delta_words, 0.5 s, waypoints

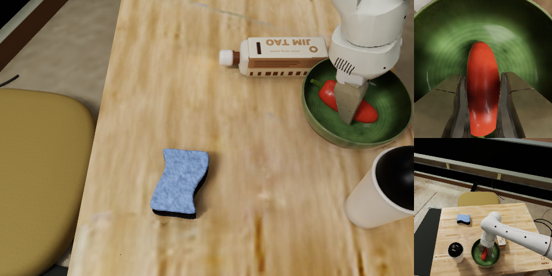R 262 517 340, 22 97 -13, -53 0 -85, 46. Camera 559, 0 88 47, 100 0 0

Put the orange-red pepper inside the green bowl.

R right 1 down 1 near 1 tipaway 0 open 47
